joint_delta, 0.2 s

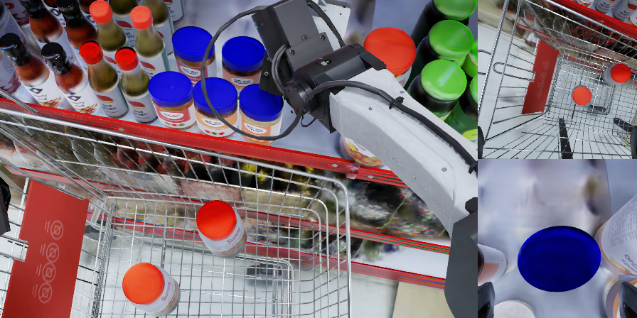R joints 18 105 81 -35 26 36, 450 -157 130, 57 -26 -78, -41 -91 0, 85. L joints 13 78 97 -84 7 11, 274 276 292, 44 -2 -90, 1 -100 2, 98. Camera 58 26 802, 38 -7 -92, -19 -98 0

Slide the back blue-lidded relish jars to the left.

R495510501511497496501
